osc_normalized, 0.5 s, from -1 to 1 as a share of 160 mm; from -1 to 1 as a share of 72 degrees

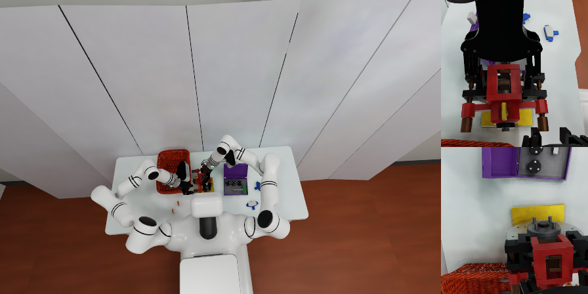R 345 26 203, -2 35 -94, -100 -8 0, 61. L 277 98 189, 3 -44 -90, -100 -8 0, 32. Camera -178 -34 1420, 50 -3 -87, -7 -100 0

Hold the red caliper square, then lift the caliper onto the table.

[-0.006, 0.049, -0.132, 0.000, 0.000, 0.000, 0.33, 0.000, 0.000, 0.000, 0.000, 0.000, 0.000, -0.03]
